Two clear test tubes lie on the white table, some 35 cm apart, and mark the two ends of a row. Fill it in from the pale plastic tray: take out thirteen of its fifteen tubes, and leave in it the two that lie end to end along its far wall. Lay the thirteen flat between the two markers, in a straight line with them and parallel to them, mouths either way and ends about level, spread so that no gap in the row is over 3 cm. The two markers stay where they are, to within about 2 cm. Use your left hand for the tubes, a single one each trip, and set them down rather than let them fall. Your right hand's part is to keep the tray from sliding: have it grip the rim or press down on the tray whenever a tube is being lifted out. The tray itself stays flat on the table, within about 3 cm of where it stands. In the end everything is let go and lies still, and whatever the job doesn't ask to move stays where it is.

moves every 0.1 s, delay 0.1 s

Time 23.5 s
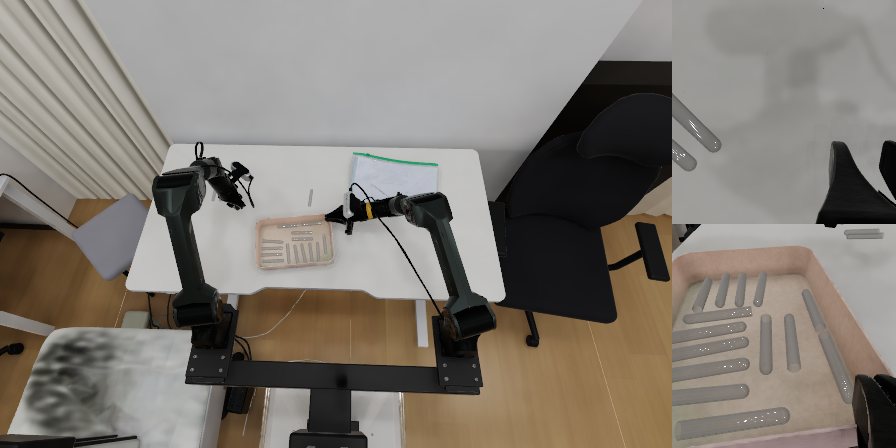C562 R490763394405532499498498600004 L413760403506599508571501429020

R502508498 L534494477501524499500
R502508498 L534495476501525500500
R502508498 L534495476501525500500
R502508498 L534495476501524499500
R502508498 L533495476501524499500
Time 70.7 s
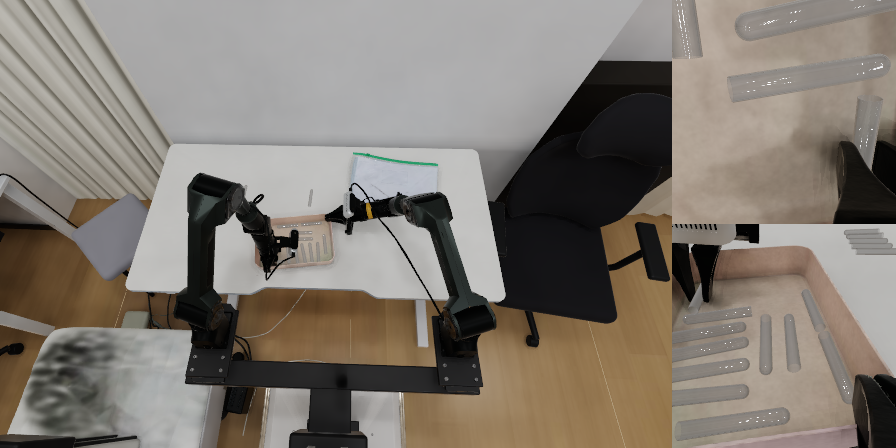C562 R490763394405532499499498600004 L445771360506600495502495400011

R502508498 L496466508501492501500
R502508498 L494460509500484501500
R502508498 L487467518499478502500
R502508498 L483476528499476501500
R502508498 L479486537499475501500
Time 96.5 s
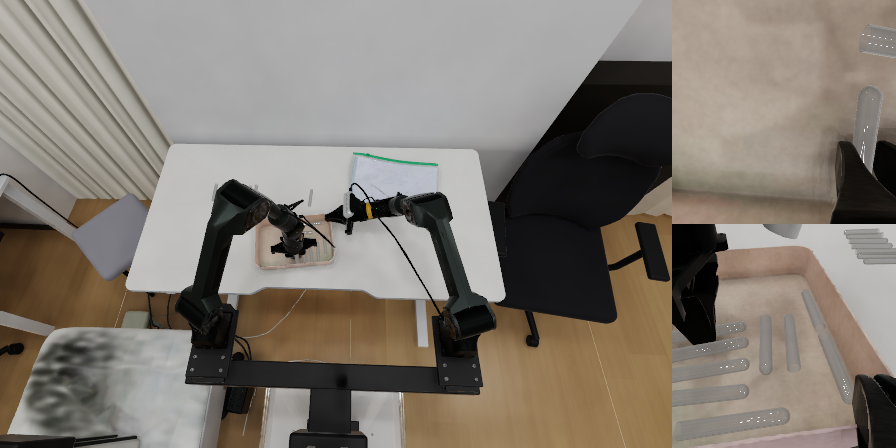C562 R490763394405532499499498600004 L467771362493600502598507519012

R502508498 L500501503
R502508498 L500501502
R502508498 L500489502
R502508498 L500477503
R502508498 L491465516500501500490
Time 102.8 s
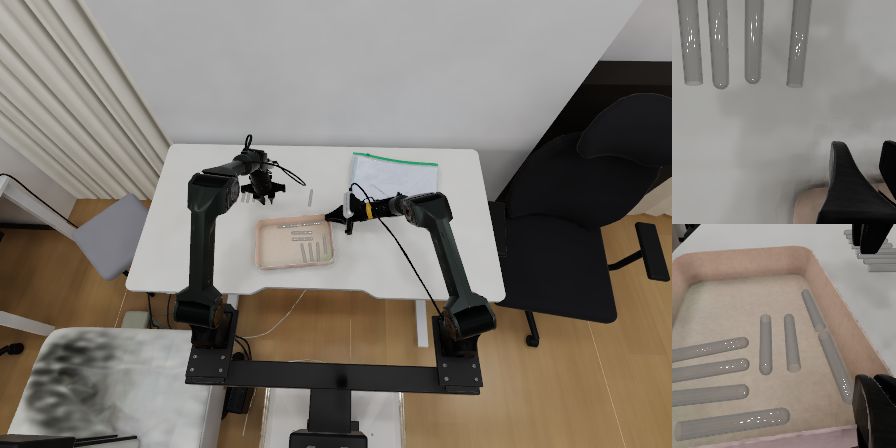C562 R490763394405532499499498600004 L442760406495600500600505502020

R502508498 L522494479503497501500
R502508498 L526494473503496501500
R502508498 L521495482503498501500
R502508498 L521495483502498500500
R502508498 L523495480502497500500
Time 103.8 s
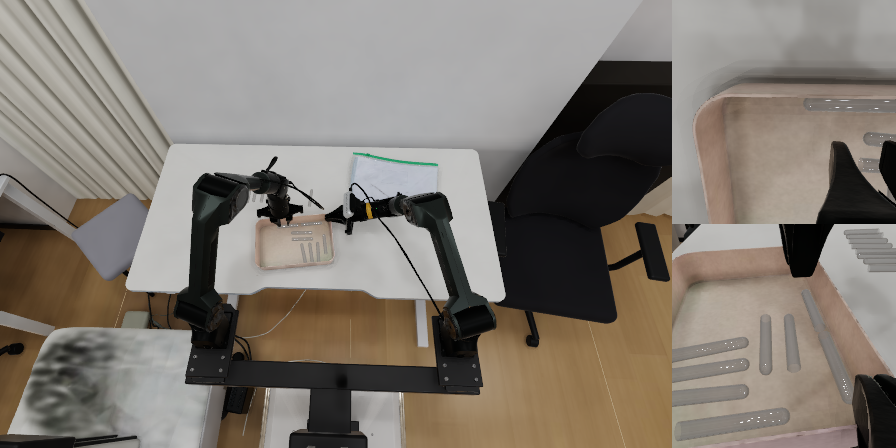C562 R490763394405532499499498600004 L458759384493600500599507513020

R502508498 L521496481
R502508498 L521497481502498500500
R502508498 L523497478502497500500
R502508498 L526498474502497500500
R502508498 L520498482
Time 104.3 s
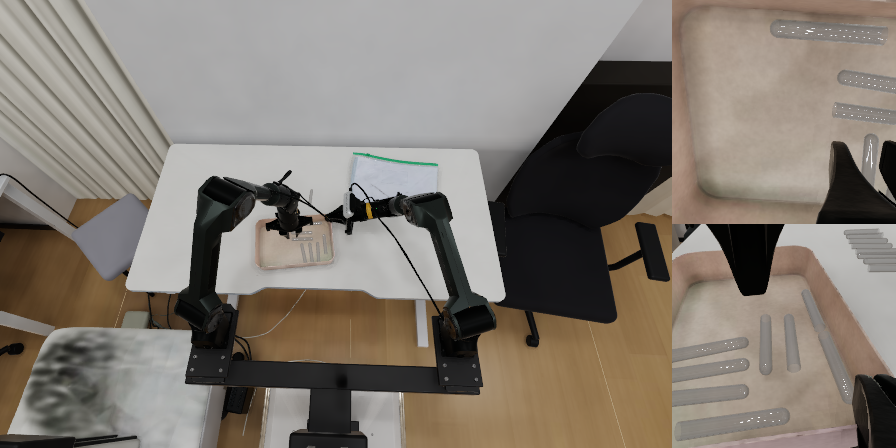C562 R490763394405532499499498600004 L466759373493600500598507517020

R502508498 L517502486502498500500
R502508498 L515504488
R502508498 L515506488502499500500
R502508498 L513506489
R502508498 L509506492501500501500
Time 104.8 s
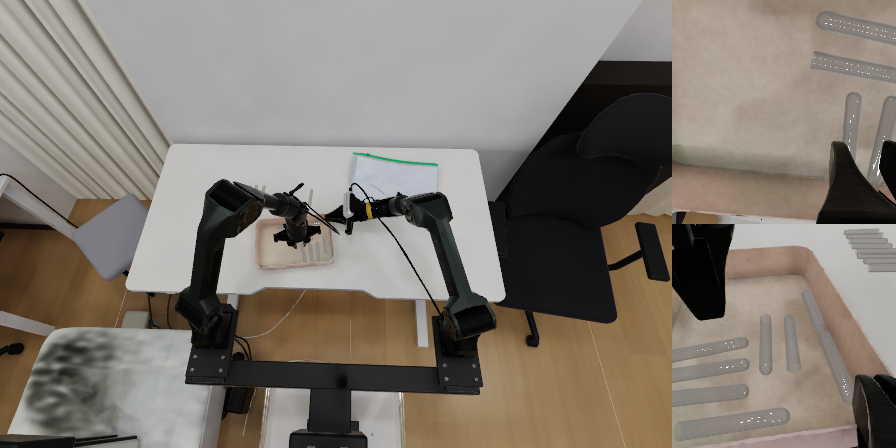C562 R490763394405532499499498600004 L472761366493600501598507521020

R502508498 L506508495
R502508498 L504509497
R502508498 L503510498
R502508498 L503510499
R502508498 L503510499
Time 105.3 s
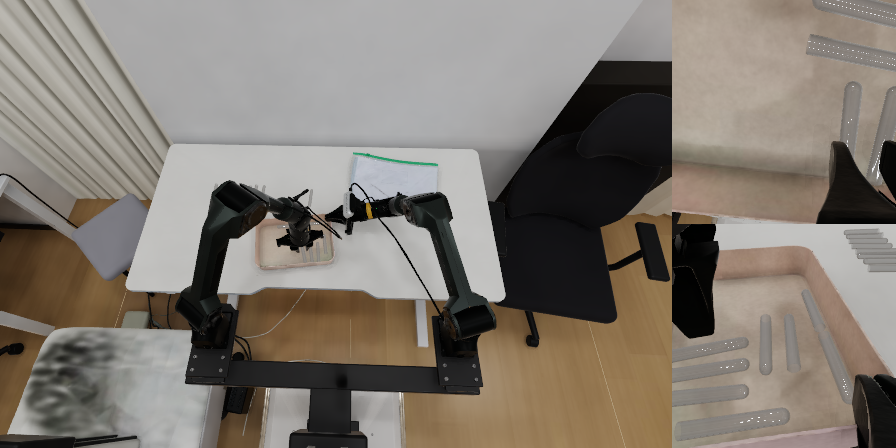C562 R490763394405532499499498600004 L473764365492600501597507522020

R502508498 L503509499
R502508498 L503506499
R502508498 L503503500
R502508498 L503501500
R502508498 L502501500
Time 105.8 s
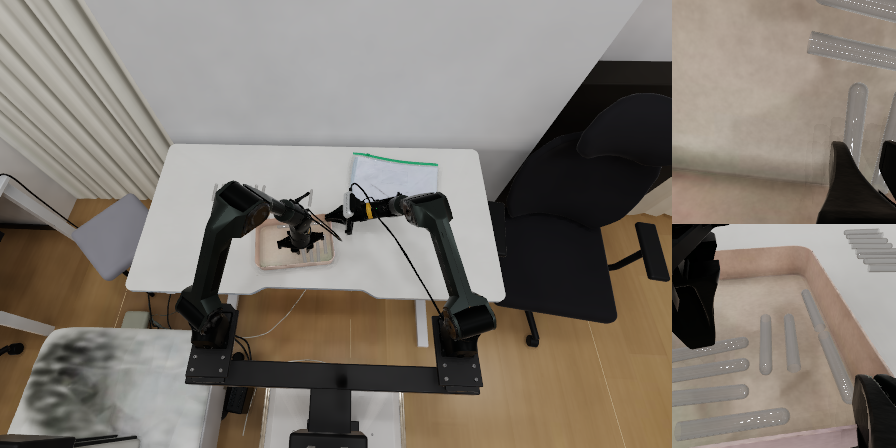C562 R490763394405532499499498600004 L473766365492600501597507522020

R502508498 L502501500
R502508498 L502501500
R502508498 L502501500
R502508498 L502501500
R502508498 L502501500
R502508498
R502508498
R502508498
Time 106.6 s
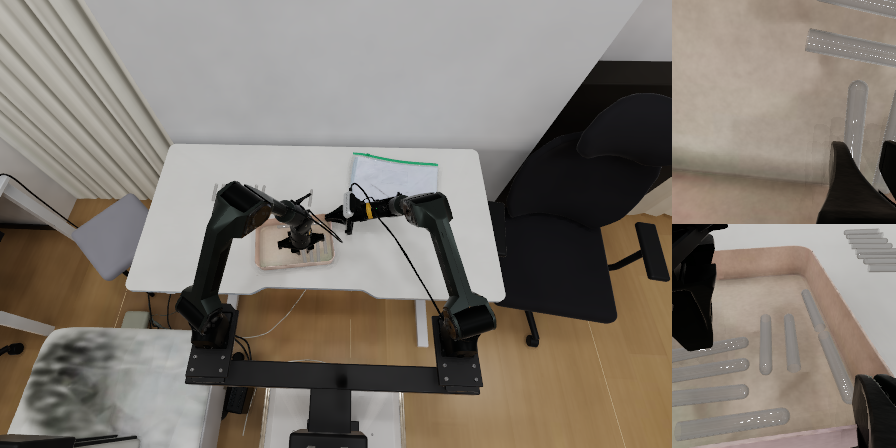C562 R490763394405532499499498600004 L473766364492600501598508520020

R502508498
R502508498
R502508498
R502508498
R502508498
R502508498
R502508498
R502508498 L500503500500499500500
R502508498 L500507500
R502508498 L500511500501499499500
R502508498 L500512500
R502508498 L500512500
R502508498 L498511499
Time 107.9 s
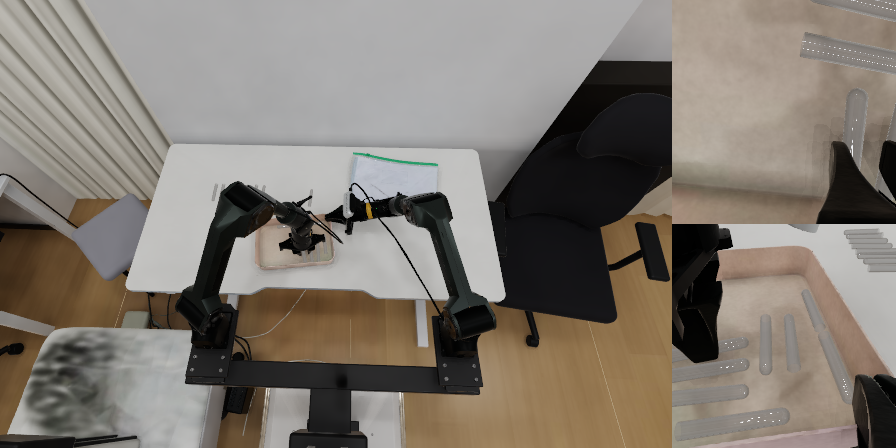C562 R490763394405532499499498600004 L474770365493600503597506521020

R502508498 L498507499
R502508498 L498503499
R502508498 L498501500500499500488
R502508498 L499500500500499500488
R502508498 L498500500500500500495
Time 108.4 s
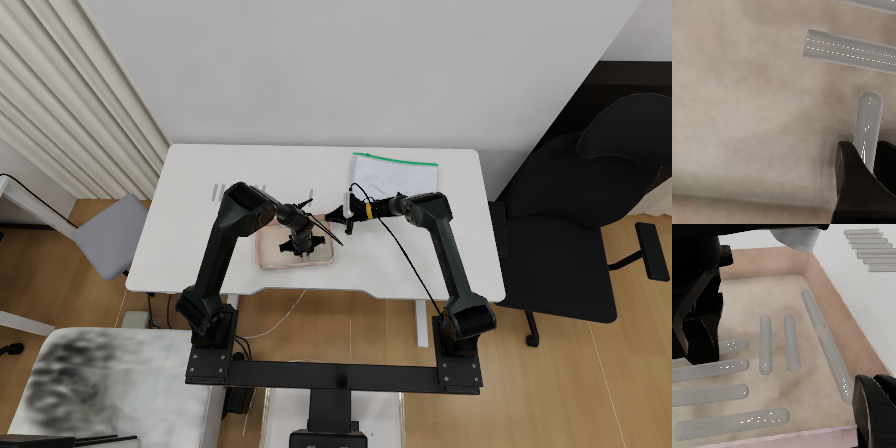C562 R490763394405532499499498600004 L474772364493600503597506522012

R502508498
R502508498
R502508498 L498488500
R502508498 L497476500
R502508498 L489465513500502500490
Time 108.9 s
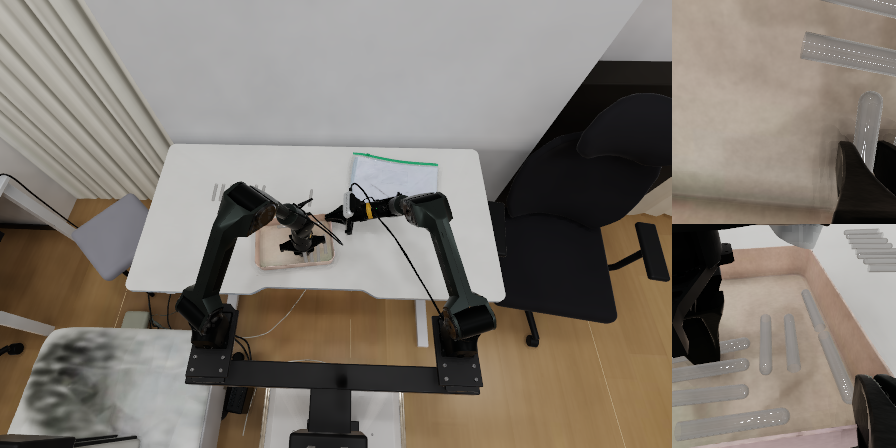C562 R490763394405532499499498600004 L475769366494600504598505521012

R502508498 L479459522499504501490
R502508498 L472470530498504501490
R502508498 L471481534498504501490
R502508498 L473490534498504501490
R502508498 L480495523498503501490
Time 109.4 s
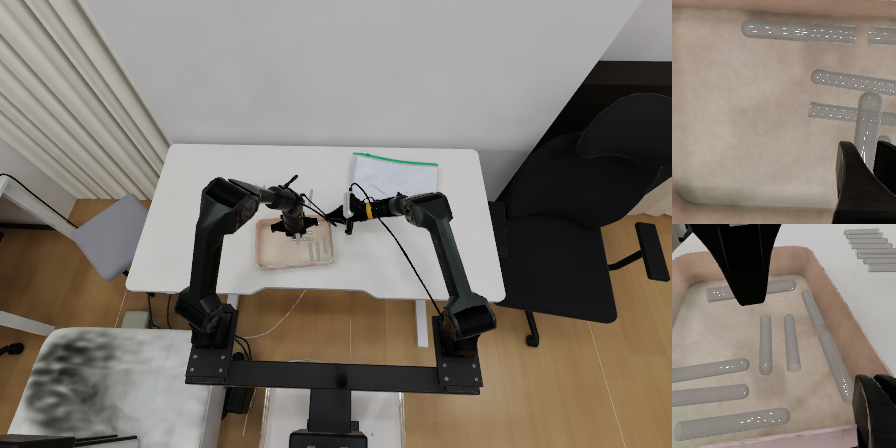C562 R490763394405532499499498600004 L466758379494600505599505515012

R502508498 L480499521498503501490
R502508498 L478500524497503501490
R502509498 L475500530497504500490
R502508498 L479500522497503500490
R502508498 L479500521498503500490
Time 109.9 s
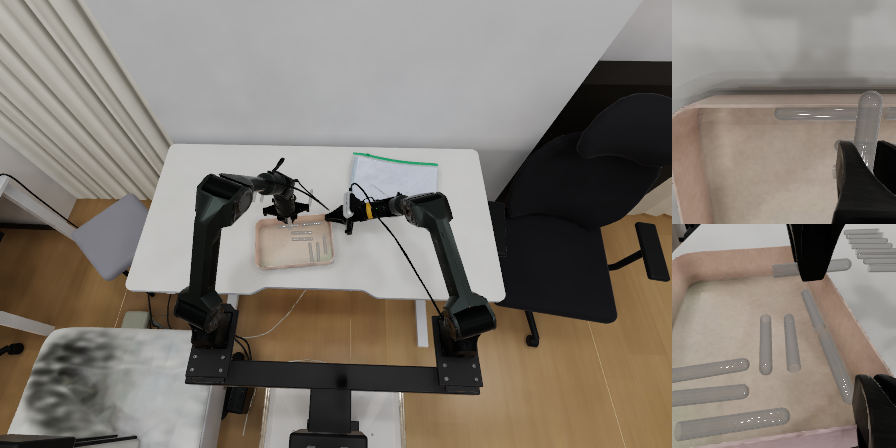C562 R490763394405532499499498600004 L459758391495600505599505509012

R502508498 L478500524498503500490
R502508498 L476500530498504500490
R502508498 L481499522497503500490
R502508498 L480499522497503500490
R502509498 L478500524497503500490
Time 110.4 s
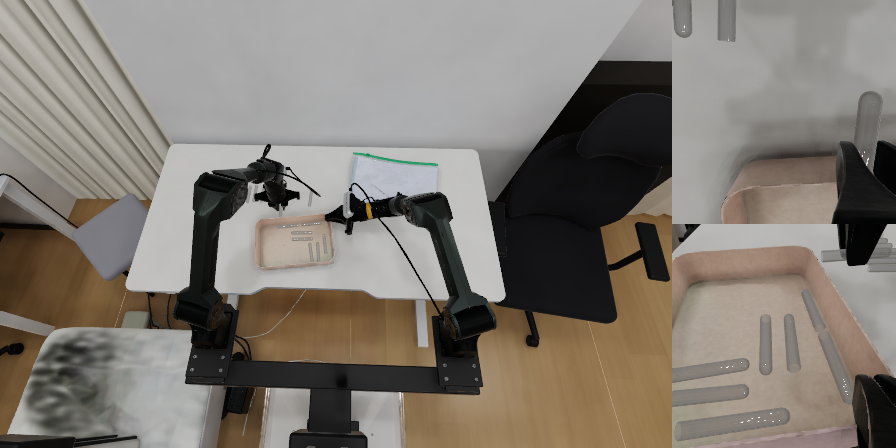C562 R490763394405532499499498600004 L451759403494600505600505504012

R502508498 L476500530497504500490
R502508498 L481499521498503500490
R502508498 L480502520498503500490
R502508498 L478506523497503499490
R502508498 L478508527497504499490
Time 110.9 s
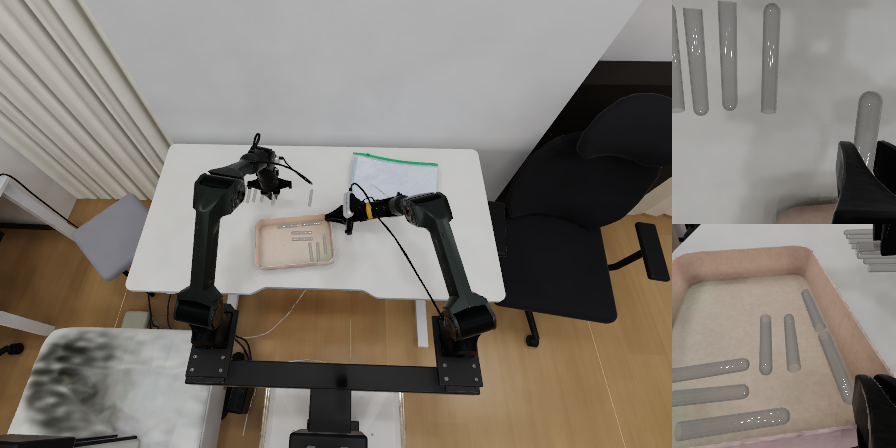C562 R490763394405532499499498600004 L444760415494600506600506498012

R502508498 L484505517497502499490
R502508498 L487510510497502499490
R502508498 L490514507
R502508498 L493517506498502499490
R502508498 L494515504
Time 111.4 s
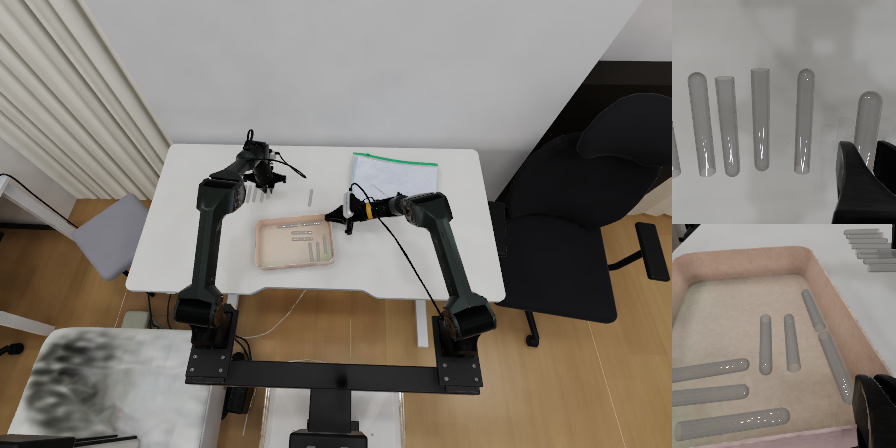C562 R490763394405532499499498600004 L438766423495600505600506495012

R502508498 L495512502
R502508498 L496508501
R502508498 L497507499
R502508498 L498507499
R502508498 L498506499
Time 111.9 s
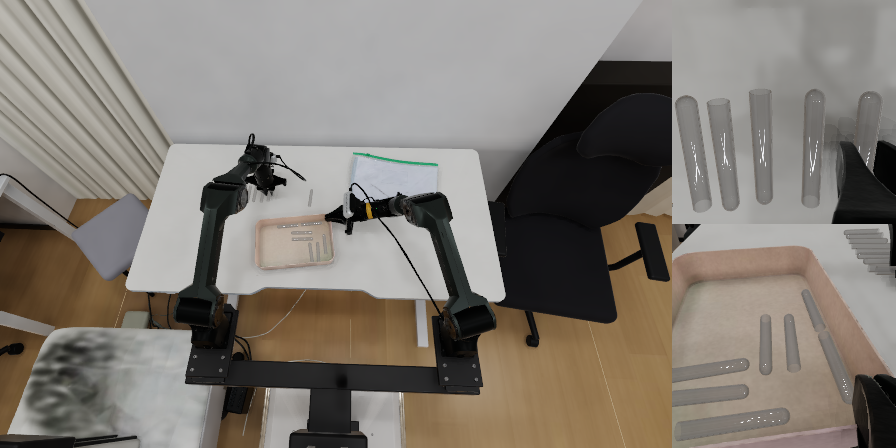C562 R490763394405532499499498600004 L438771424494600504600506494012

R502508498 L500504497
R502508498 L501502495
R502508498 L501500495
R502508498 L500500496
R502508498 L499500497
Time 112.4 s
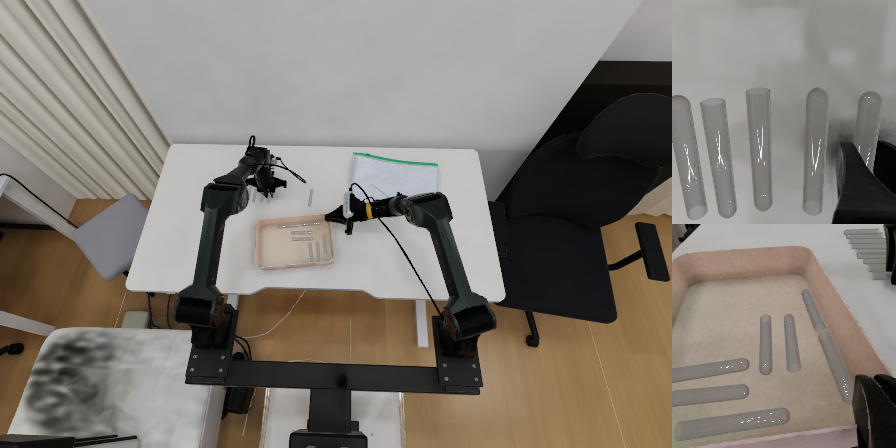C562 R490763394405532499499498600004 L438772423494600504600506494012

R502508498 L498500497
R502508498 L499500497
R502508498 L500500497
R502508498 L500500497
R502508498 L500500498
R502508498 L499500498
R502508498 L499500498
R502508498 L499500498
R502508498 L500500498
R502508498 L500500498
R502508498 L500500498
R502508498 L499500498
R502508498 L499500498
R502508498 L500500498
R502508498 L500500498
R502508498 L500500498
R502508498 L500500498
R502508498 L500500498
R502508498
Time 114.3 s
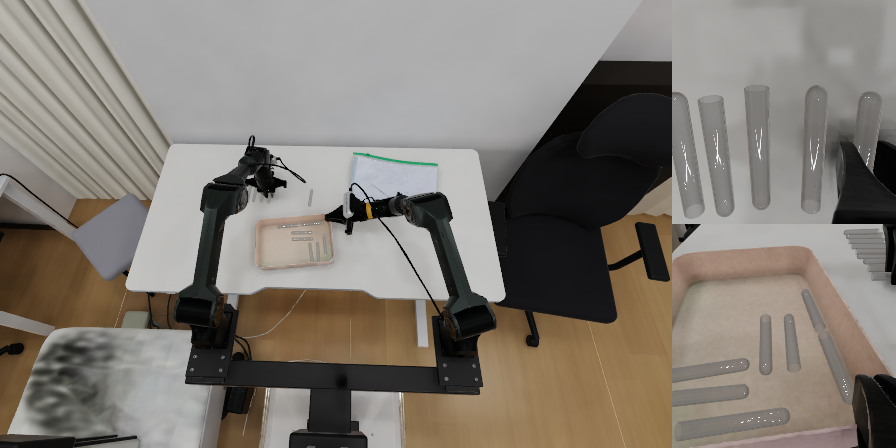C562 R490763394405532499499498600004 L438772423495600503600505494012

R502508498 L500500499500501500514
R502508498 L500500499500501500508
R502508498
R502508498
R502508498
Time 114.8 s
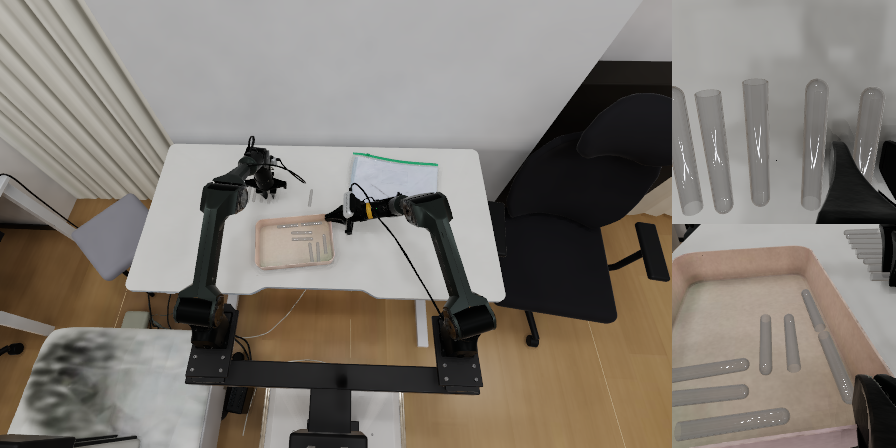C562 R490763394405532499499498600004 L438773422496600502600505494020

R502508498 L499499502
R502508498
R502508498 L500487501
R502508498 L501476500500502500500
R502508498 L504469498500510500500
R502508498 L507467495501517500500
R502508498 L511474489500521500500
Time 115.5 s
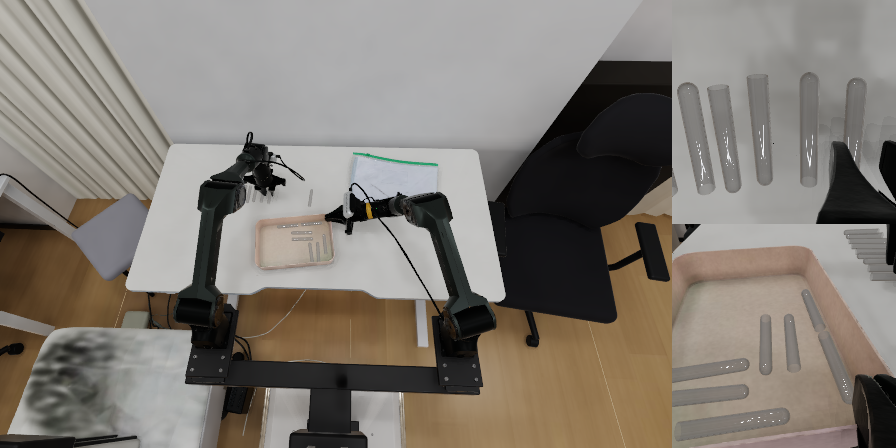C562 R490763394405532499499498600004 L438765421496600503599504486020

R502508498 L516480485500523500500
R502508498 L522486482500524500500
R502508498 L524489483501524499500
R502508498 L525492484502524499500
R502508498 L525494484503524499500
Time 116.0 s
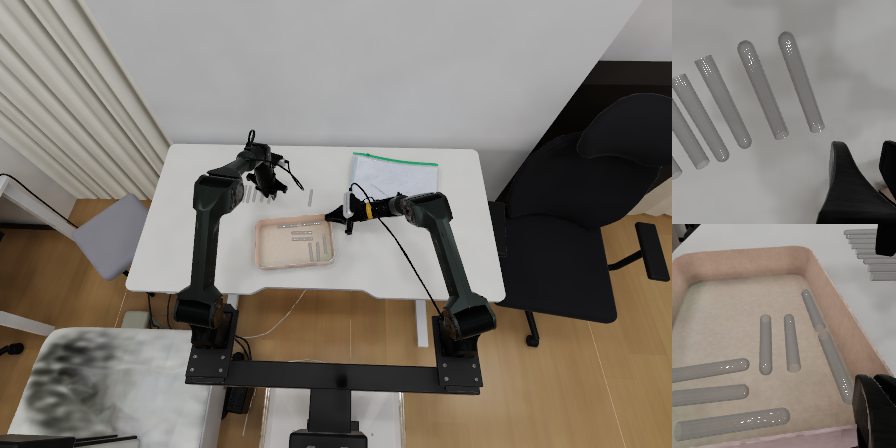C562 R490763394405532499499498600004 L442759413497600501589503455020

R502508498 L525496484503524499500
R502508498 L525496484503524499500
R502508498 L525496484502524499500
R502508498 L525496484502524499500
R502508498 L525497484502524499500
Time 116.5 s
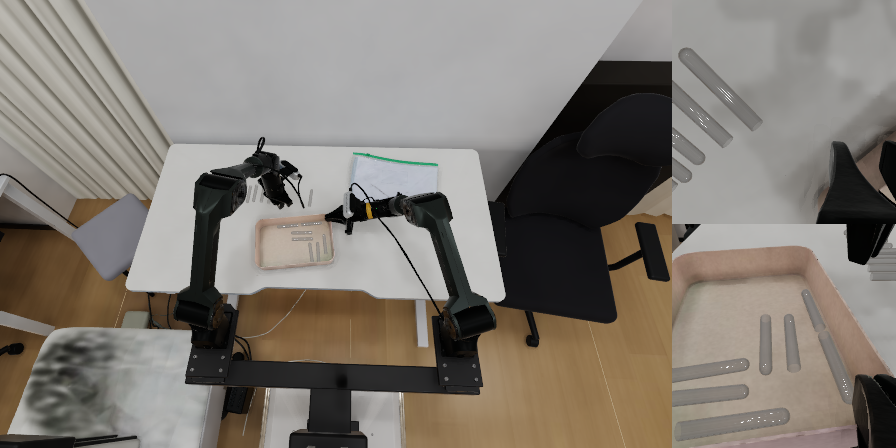C562 R490763394405532499499498600004 L449759404499600501569501428020

R502508498 L525497483502524499500
R502508498 L525497483502524499500
R502508498 L525497483502524499500
R502508498 L525498483502524499500
R502508498 L525499482502524499500
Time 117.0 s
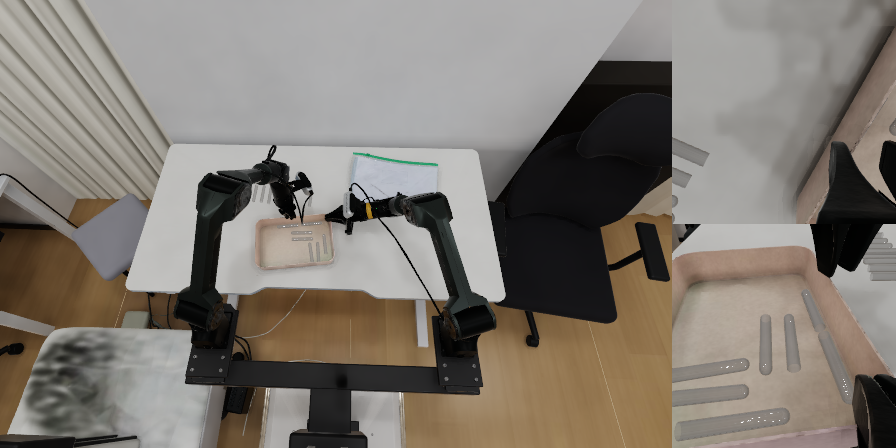C562 R490763394405532499499498600004 L457759396501600500542500409020

R502508498 L524500482502524498500
R502508498 L524502483502523498500
R502508498 L518501490502516499500
R502508498 L516504492502514499500
R502508498 L514506494502514499500
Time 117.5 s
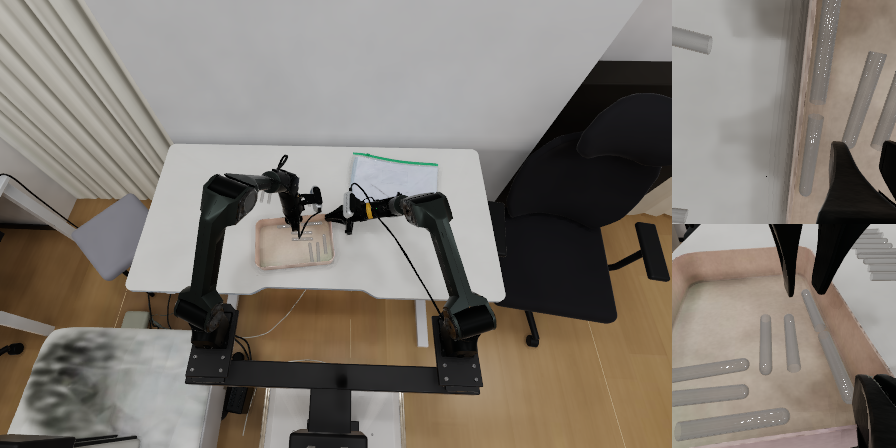C562 R490763394405532499499498600004 L463760390502600500516499401020

R502508498 L513507494502514499500
R502508498 L511506495502511499500
R502508498 L508508496501507499500
R502508498 L506510498501504500500
R502508498 L505511498
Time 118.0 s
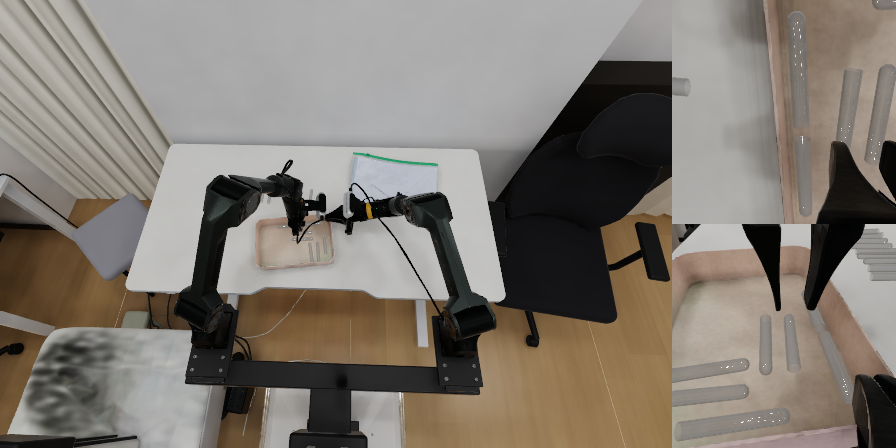C562 R490763394405532499499498600004 L466762388504600501502501400020

R502508498 L505512498500502500500
R502508498 L504512498
R502508498 L504510499
R502508498 L505506500
R502508498 L504504500
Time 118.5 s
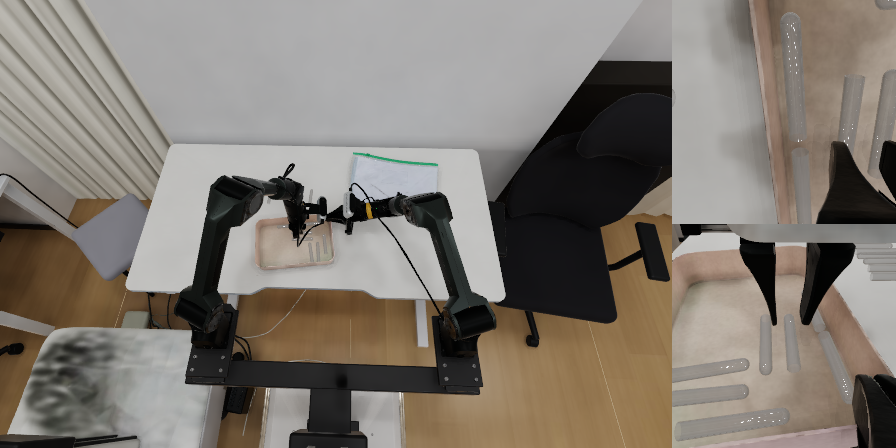C562 R490763394405532499499498600004 L466765387503600500502500400020

R502508498 L504503501
R502508498 L504503501
R502508498 L504503501
R502508498 L504502501
R502508498 L504502501
R502508498 L504502501
R502508498 L504502501
R502508498 L504502501
R502508498 L504502501
R502508498 L503501501
R502508498 L502500502
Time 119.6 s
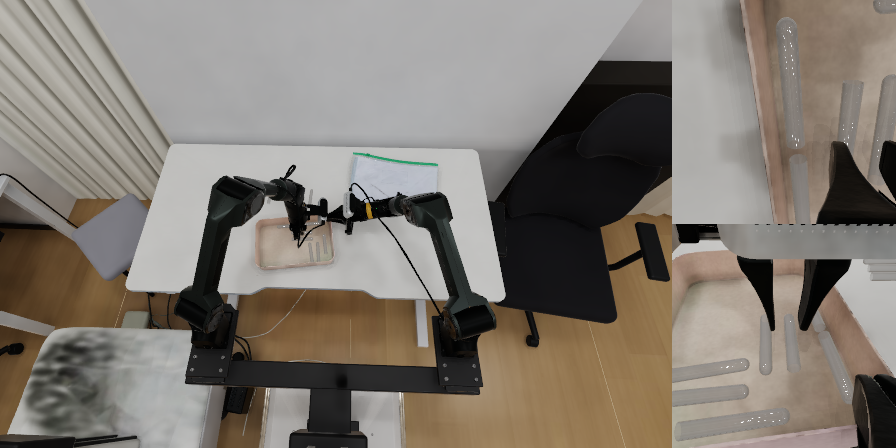C562 R490763394405532499499498600004 L467766387503600500501500400020

R502508498 L501499502
R502508498 L501499502
R502508498 L501499502
R502508498 L501499502
R502508498 L501499502
R502508498 L501499502
R502508498 L501499502
R502509498 L501499502
R502508498 L501499502
R502508498
R502508498
R502508498
R502508498 L500504500500502500500
R502508498 L500507500
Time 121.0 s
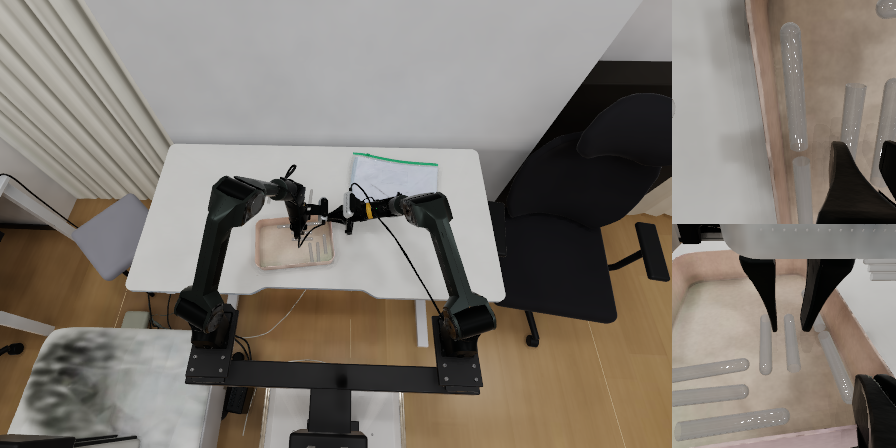C562 R490763394405532499499498600004 L467766387504600501500501400020

R502508498 L500511500500502500500
R502508498 L500513500
R502508498 L500513500501501499500
R502508498 L500512500
R502508498 L499508500
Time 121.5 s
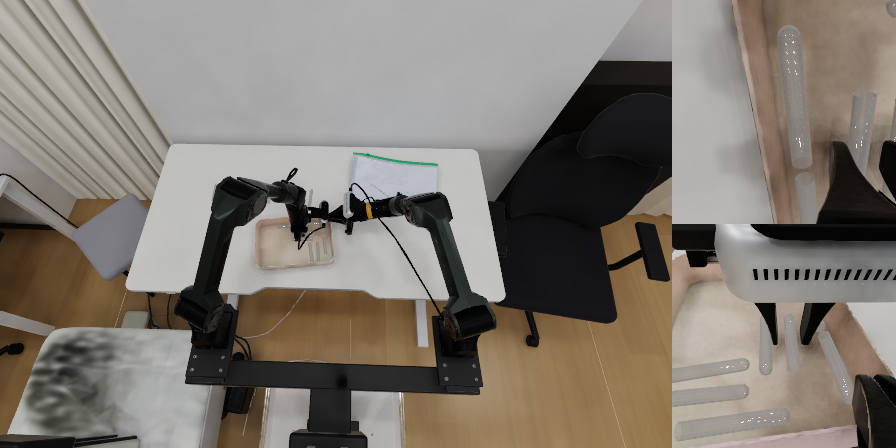C562 R490763394405532499499498600004 L467771388504600502497502400020

R502508498 L498505498
R502508498 L498502498499499500488
R502508498 L498502498499499500488
R502508498 L498502498499499500495
R502508498 L498501498
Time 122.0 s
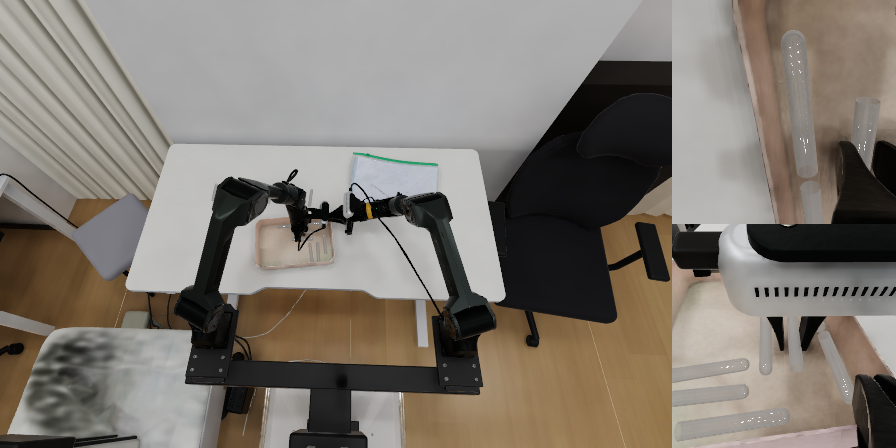C562 R490763394405532499499498600004 L467771388505600502497502400012

R502508498 L498502498
R502508498 L498490498
R502508498 L497478498499498500490
R502508498 L495471502499490500490
R502508498 L491470504499482501490
R502508498 L486476508498476501490
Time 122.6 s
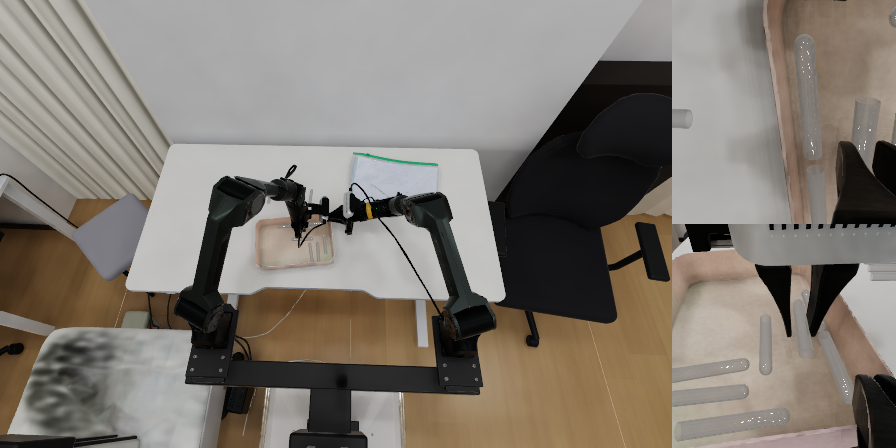C562 R490763394405532499499498600004 L468764389505600504504504400012

R502508498 L482479513498474501490
R502508498 L479484519498474501490
R502508498 L477487522498474501490
R502508498 L476492522499474501490
R502508498 L476496521498474501490
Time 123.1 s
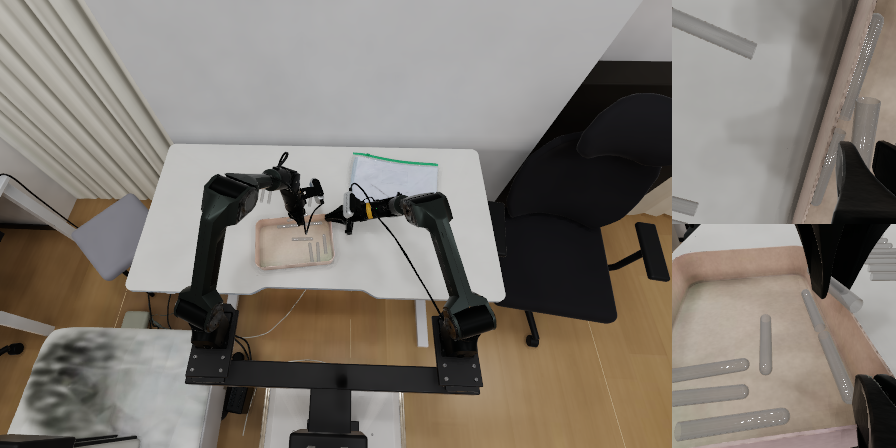C562 R490763394405532499499498600004 L463758397504600506538504408012

R502508498 L475500520498474501490
R502508498 L476501520497474501490
R502508498 L476501520497474501490
R502508498 L476501520498475501490
R502508498 L476501520498475501490
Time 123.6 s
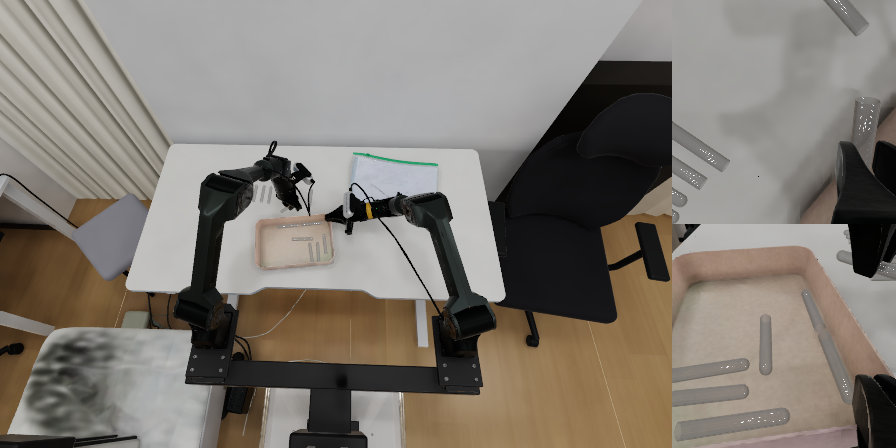C562 R490763394405532499499498600004 L457758406502600506568503426012

R502508498 L476501520498474501490
R502508498 L476501520497474501490
R502508498 L476502519497474501490
R502508498 L476504519497474501490
R502508498 L475506519498474501490
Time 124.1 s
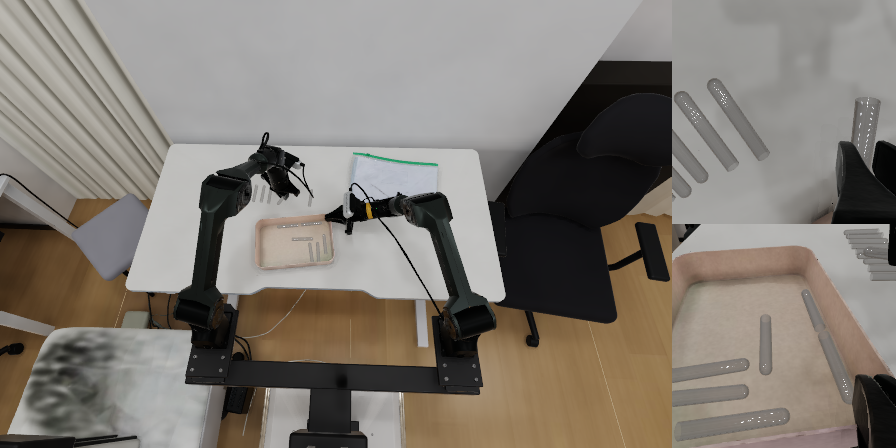C562 R490763394405532499499498600004 L451759415500600506588503453012

R502508498 L476511517498474501490
R502508498 L478515516498474501490
R502508498 L483511509498482501490
R502508498 L486513505497484501490
R502508498 L487514504498485501490
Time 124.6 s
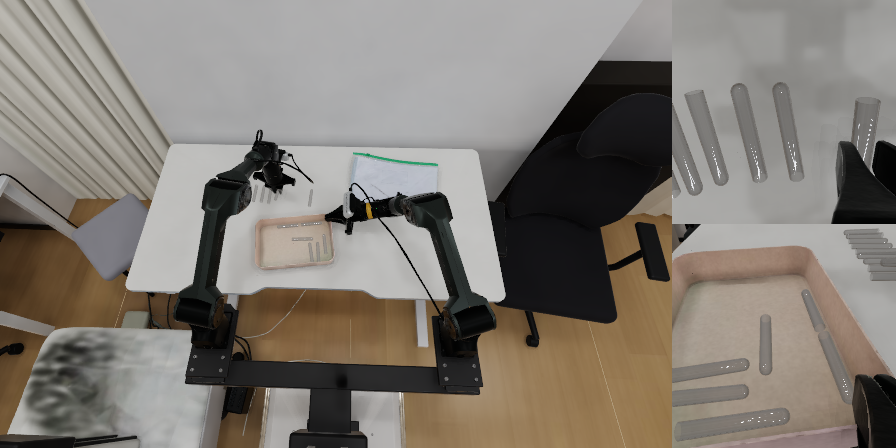C562 R490763394405532499499498600004 L446764422498600505598503481012

R502508498 L489515504498485501490
R502508498 L490510501498490501490
R502508498 L491508499498494501490
R502508498 L492507499499497501490
R502508498 L492508499499497501490
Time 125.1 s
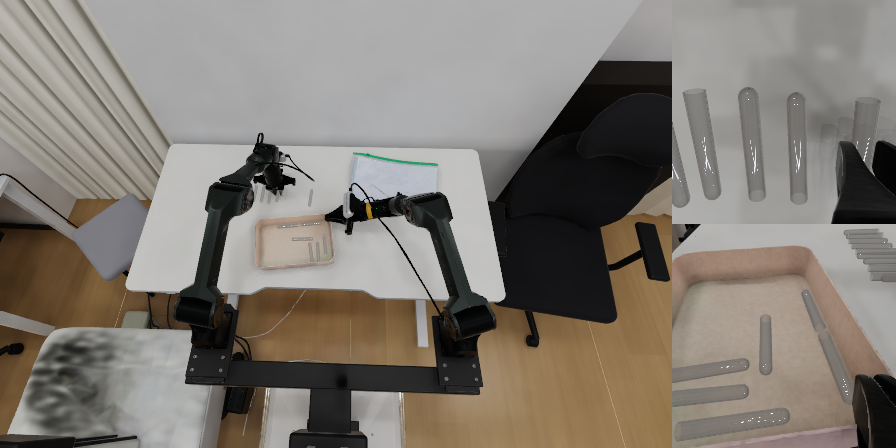C562 R490763394405532499499498600004 L446769423497600504600503492012

R502508498 L492509499
R502508498 L492508500
R502508498 L494505499
R502508498 L496503498
R502508498 L495501499
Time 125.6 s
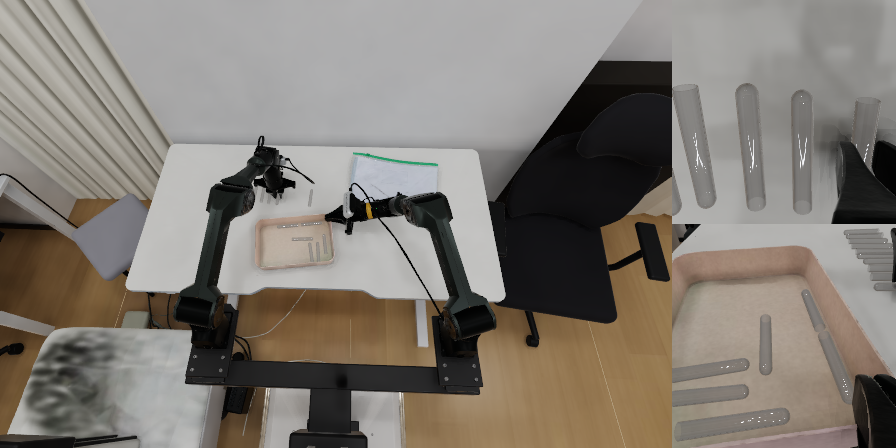C562 R490763394405532499499498600004 L446772422497600503600503493012

R502508498 L494501499
R502508498 L493501499
R502508498 L493501499
R502508498 L493501499
R502508498 L493501499
R502508498 L493501499
R502508498 L493501498
R502508498 L493501499
R502508498 L493501499
R502508498 L493501498
R502508498 L493501499
R502508498 L493501499
R502508498 L493501498
R502508498 L493501498
R502508498 L493501499
R502508498 L493501499
R502508498 L493501499
R502508498 L493501498
R502508498 L493501499
R502508498 L495501498
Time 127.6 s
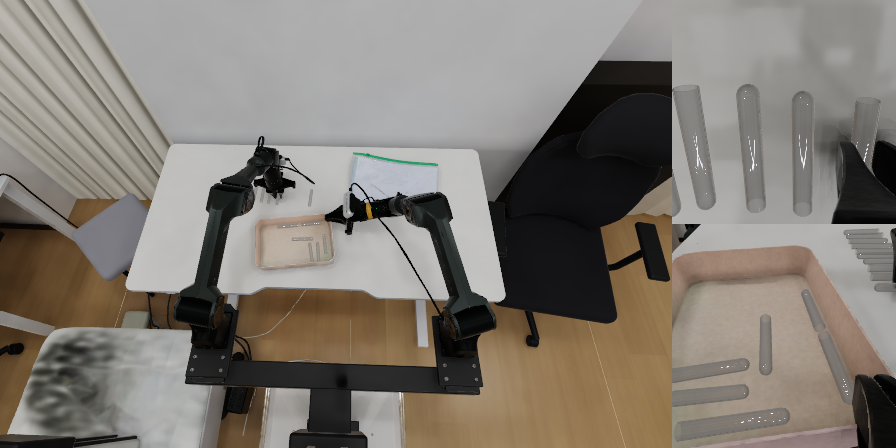C562 R490763394405532499499498600004 L446772422497600503600504493012

R502508498 L495501498
R502508498 L495501498
R502508498 L495501498
R502508498 L496501498
R502508498 L494501498
R502508498 L492501498
R502508498 L492501498
R502508498 L493501498
R502508498 L493501498499500501514
R502508498 L494501498499500501508
R502508498 L495501498
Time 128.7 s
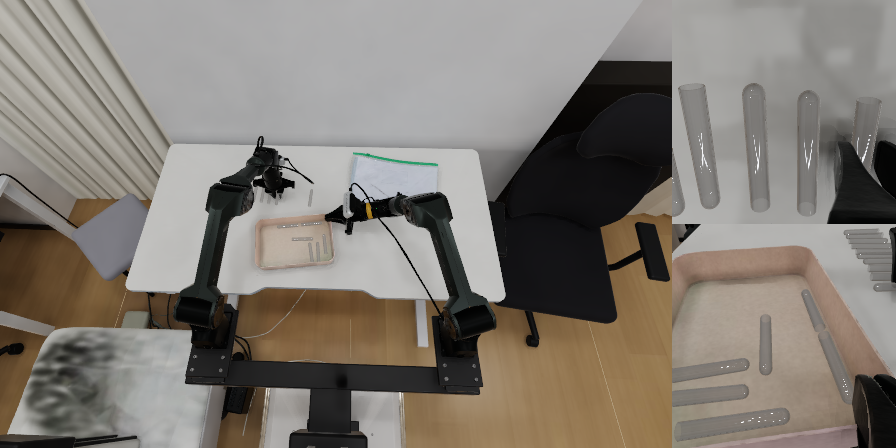C562 R490763394405532499499498600004 L445772422496600503600504494021

R502508498 L497500499
R502508498 L498500498
R502508498 L498500498
R502508498 L498500499
R502508498 L498488498499502500500
R502508498 L499475498500503500500
R502508498 L503468493500511500500
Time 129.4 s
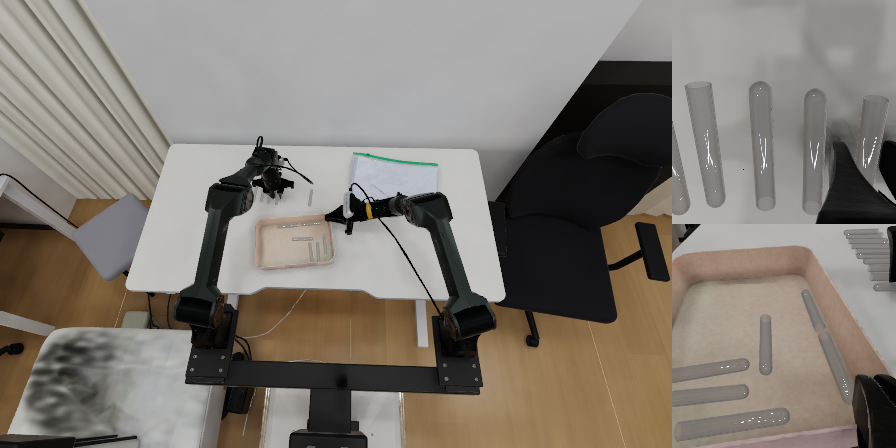C562 R490763394405532499499498600004 L445771422496600503600504492020

R502508498 L506465489500518500500
R502508498 L510473482500523500506
R502508498 L515480478500526500506
R502508498 L521487475500526499500
R502508498 L524490476501526499500
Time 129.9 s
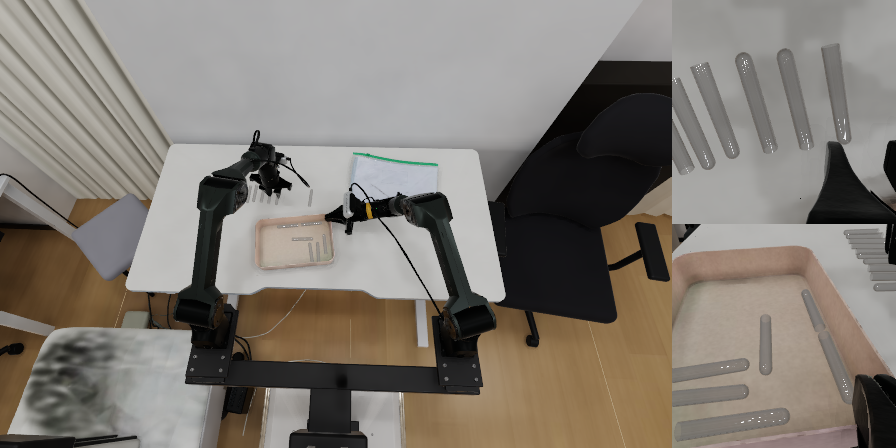C562 R490763394405532499499498600004 L445761414497600503593504464025

R502508498 L525493476501526498500
R502508498 L524495475502526498500
R502508498 L524496475502526498500
R502508498 L524496475502526498500
R502508498 L524496476502526498500
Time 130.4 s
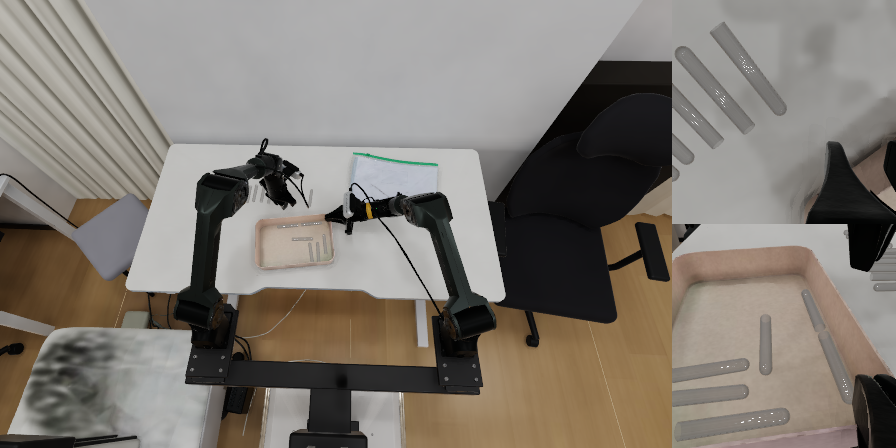C562 R490763394405532499499498600004 L452759404500600503574502433025

R502508498 L524496475501525498500
R502508498 L523496475501525498500
R502508498 L523496474501525498500
R502508498 L523496474501525498500
R502508498 L523497474501525498500
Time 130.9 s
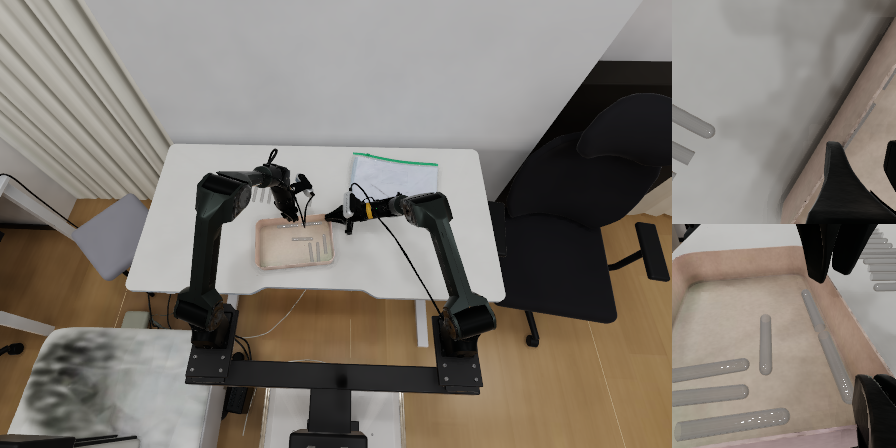C562 R490763394405532499499498600004 L458759393503600502546501411025

R502508498 L523499474501526498500
R502508498 L523501474501525498500
R502508498 L517500482501517498500
R502508498 L514503485501515498500
R502508498 L513504488501514498500
